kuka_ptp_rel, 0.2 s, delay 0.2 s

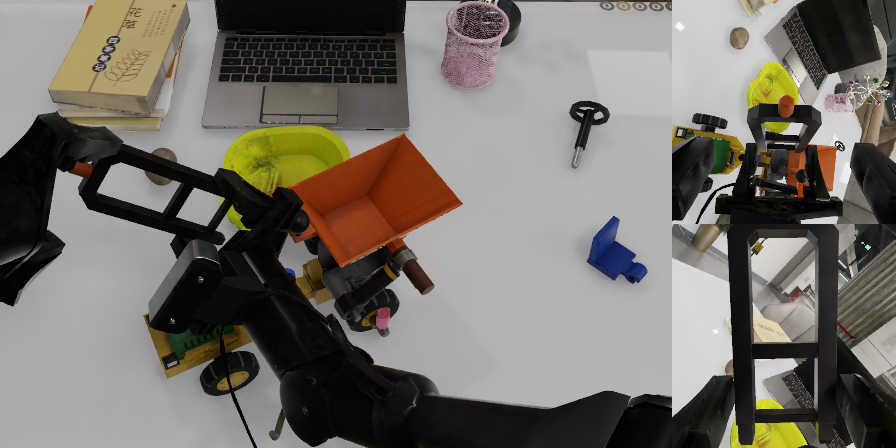R joints 52 106 -60 31 -47 -64, 373 79 201, 84 54 -7, 42 -57 71, 65. L joints -21 73 -71 -1 45 -70, 329 166 294, 73 -28 -63, 41 -56 72, 88. Camera 6 -37 726, 56 -1 -83, -1 -100 0

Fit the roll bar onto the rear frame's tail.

R: GRIP(24.2)
L: PTP_REL {A1 -0.02, A2 2.41, A3 -0.48, A4 0.08, A5 -1.26, A6 0.26}
L: GRIP(89.1)
